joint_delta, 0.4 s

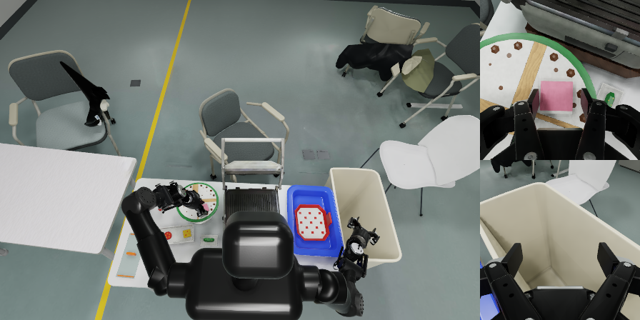R joints -2 -16 105 62 40 -6 11, 374 -610 151, 72 -54 -44, -60 -80 -1, 87. L joints -98 32 46 -81 -87 13 22, 388 211 168, 16 -34 -93, -90 -44 1, 54. Camera -135 25 1423, 55 2 -84, 7 -100 2

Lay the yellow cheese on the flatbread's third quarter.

R500500500500500500500501 L448622557397592446524501
